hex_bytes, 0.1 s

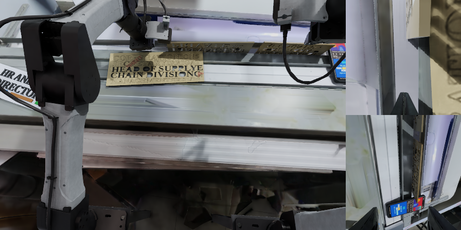R 271 307 329, 8 90 43, 6 -43 90, 47. L -93 529 518, 30 91 29, -7 32 -94, 0. Camera 551, -3 91 42, 100 4 0

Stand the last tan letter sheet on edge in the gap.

8008008008008008008447FF7FA7FD80F801800FFF
